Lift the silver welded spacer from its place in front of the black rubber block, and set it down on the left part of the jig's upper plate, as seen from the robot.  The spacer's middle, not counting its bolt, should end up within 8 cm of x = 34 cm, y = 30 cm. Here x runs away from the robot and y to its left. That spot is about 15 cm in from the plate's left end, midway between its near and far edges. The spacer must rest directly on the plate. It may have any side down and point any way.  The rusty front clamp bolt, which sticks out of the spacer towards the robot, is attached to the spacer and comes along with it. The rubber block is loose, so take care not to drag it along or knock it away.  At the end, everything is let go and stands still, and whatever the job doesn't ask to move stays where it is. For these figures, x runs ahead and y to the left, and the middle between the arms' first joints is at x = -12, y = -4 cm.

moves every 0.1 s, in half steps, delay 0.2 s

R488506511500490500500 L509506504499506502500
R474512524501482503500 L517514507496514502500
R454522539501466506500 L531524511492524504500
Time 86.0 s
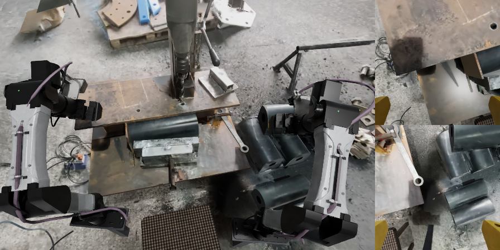C555 R587646350503589546600499495094 L410644362503588548600501493094

R438528553503454507500 L542530516493532507500
R448520538503464507500 L533522512496526507500
R442518536504460508500 L532522509496528507500
R434518538507456507500 L538524511496532507500
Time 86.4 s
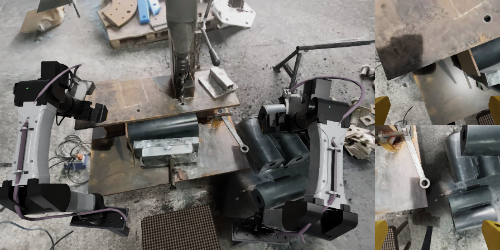C555 R583650355497589545600500506094 L414648363506590544599501485094

R446516531504464508500 L531520511497526505500
R440522529502460508500 L534524511496528507500
R430522533506456509500 L540526508496532507500
R439516527506464509500 L534520506497528505500
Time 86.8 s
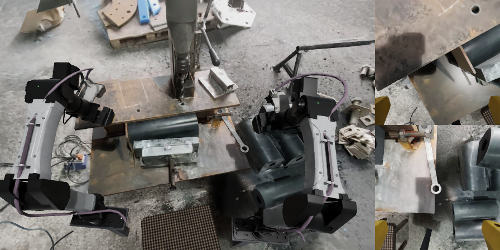C555 R574654361486589544597503526094 L419652364509591539596503471094

R435520522504460508500 L534524506497528505500
R427520526508456510500 L542526506497532505500
R438516521506464509500 L535520504497528505500
R434520516505462511500 L537524503497530505500
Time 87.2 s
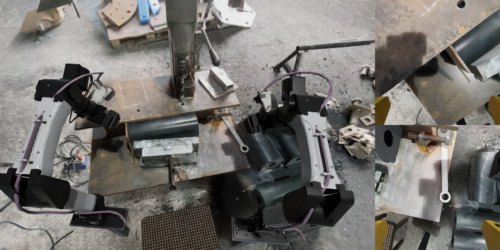C555 R566658365475587542590505543094 L424656365512593535591504458094

R424520517507456512500 L542526502497532505500
R436514513506464509500 L536520500497526505500
R431520509505460511500 L538524501497528505500
R424522509508456513500 L542528499497532505500
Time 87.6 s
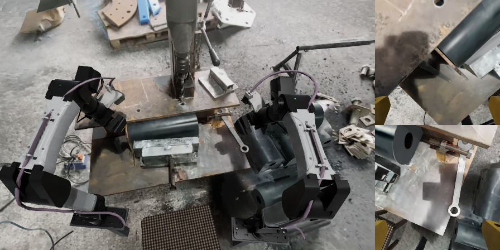C555 R556662368465586538581507558094 L430660365514594530584505445094

R435516507507464512500 L534522499497528505500
R430520501504462512500 L536524497495530504500
R421520503508458513500 L542528494497534505500
R434514502507464512500 L535522494498528503500
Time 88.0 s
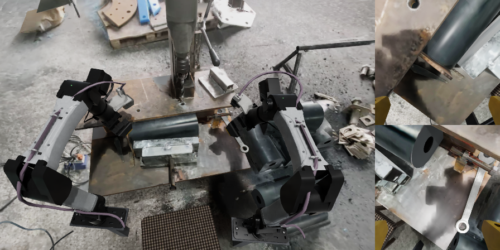C555 R547666369456584533569508572094 L435664365516595526576505435094

R431520495506462513500 L537526491495530504500
R424520495509458516500 L542528492495532504500
R435516493506466513500 L536522493496528502500
R430520487504462515500 L537526491496530502500
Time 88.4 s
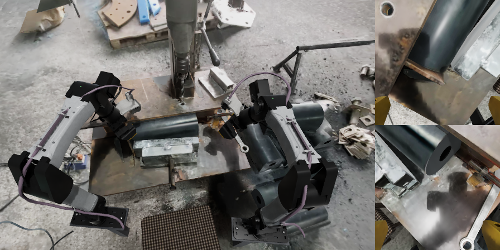C555 R538669369448581527556508583094 L441667363516596521566505425094

R422520487509458516500 L542526487498534503500
R436514488507466514500 L536522490496528502500
R433518482504464515500 L538526487496530502500
R428518478508460517500 L540530483496532502500
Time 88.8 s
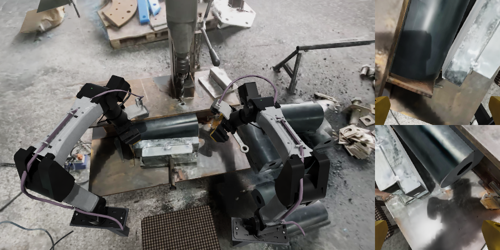C555 R529672369441578521542508590094 L445671362517597516556504417094

R412526470508452520500 L549536477495540504500
R411528464507452522500 L547536476492540504500
R435516471505464518500 L536524483496530502500
R444510472505468518500 L530520484497526501500
